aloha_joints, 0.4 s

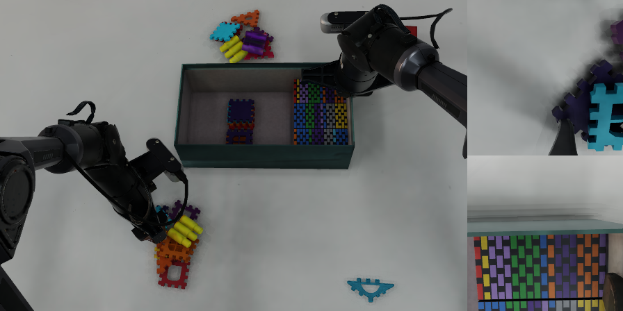R joints 30 130 -101 -13 54 38, 448 -91 77, 24 -1 -97, -1 -100 0, 2. L joints -7 109 -44 -14 39 54, 229 244 25, -18 -13 -98, -74 -64 22, 61. Camera -12 24 856, 40 9 -91, 3 -100 -8
[-0.131, 1.899, -0.767, -0.243, 0.676, 0.939, 0.61, 0.523, 2.270, -1.769, -0.233, 0.936, 0.659, 0.02]

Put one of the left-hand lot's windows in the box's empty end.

[-0.132, 1.903, -0.767, -0.245, 0.668, 0.939, 0.35, 0.523, 2.270, -1.769, -0.233, 0.936, 0.659, 0.00]
